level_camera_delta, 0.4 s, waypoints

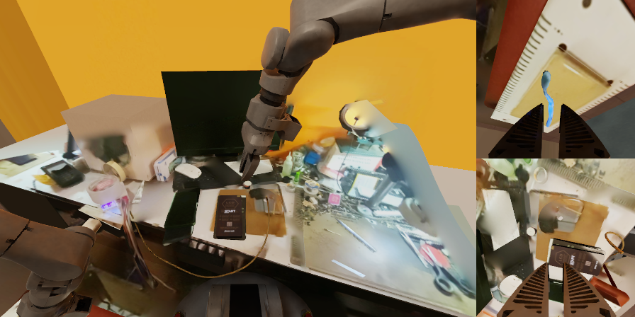R 20 355 458, -23 96 14, 14 18 -97, 26. L -556 689 150, -57 81 -17, 29 0 -96, 32. Base. Camera 508, 0 55 84, 100 0 0

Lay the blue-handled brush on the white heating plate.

R500500500500500500501 L525464506500500500501 B500500500
